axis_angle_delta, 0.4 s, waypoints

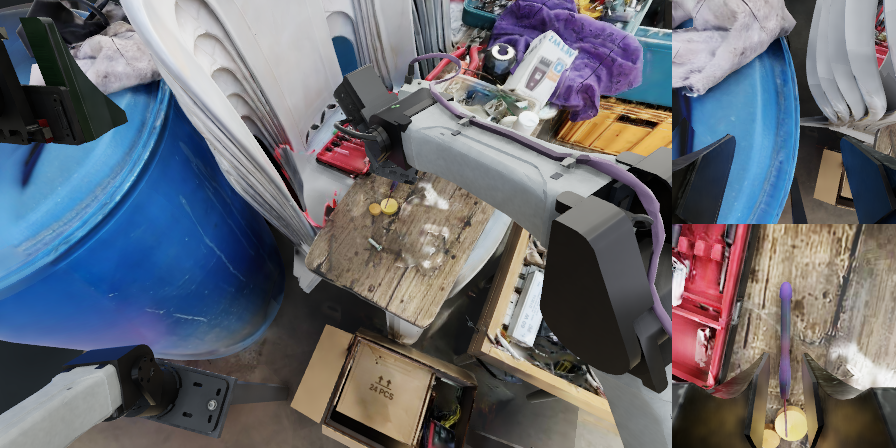R 436 14 30, 60 -12 -79, -21 -98 -2, 26. L 276 364 305, 82 1 -57, 2 -100 0, 87. Camera 62 0 558, 42 18 -89, 20 -97 -10

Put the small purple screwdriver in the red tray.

right position: 0.2 0.0 -0.9; rotation: -0.14 -0.30 -0.94 0.5; gripper: 2.7
left position: 0.0 0.0 0.0; rotation: 0.04 -0.81 -0.58 0.1
